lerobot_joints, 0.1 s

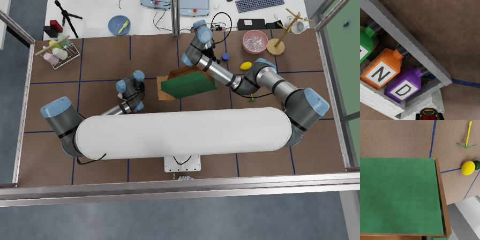R joints 53 -23 79 -176 128 14, 446 -219 356, -69 -30 -66, 5 -93 37, 10. L joints -38 -115 -99 -63 -104 26, 438 421 62, -13 53 -84, -97 -23 0, 26. Camera -148 13 1628, 24 0 -97, -5 -100 -1
{"right_j1.pos": 53.3, "right_j2.pos": -23.2, "right_j3.pos": 79.2, "right_j4.pos": -176.2, "right_j5.pos": 128.2, "right_j6.pos": 14.4, "right_grip.pos": 11, "left_j1.pos": -38.4, "left_j2.pos": -115.2, "left_j3.pos": -98.7, "left_j4.pos": -63.0, "left_j5.pos": -104.3, "left_j6.pos": 26.4, "left_grip.pos": 29}

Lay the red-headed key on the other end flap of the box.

{"right_j1.pos": 53.3, "right_j2.pos": -23.2, "right_j3.pos": 79.2, "right_j4.pos": -176.2, "right_j5.pos": 128.2, "right_j6.pos": 14.4, "right_grip.pos": 0, "left_j1.pos": -32.2, "left_j2.pos": -107.9, "left_j3.pos": -106.5, "left_j4.pos": -71.5, "left_j5.pos": -90.4, "left_j6.pos": 42.9, "left_grip.pos": 0}
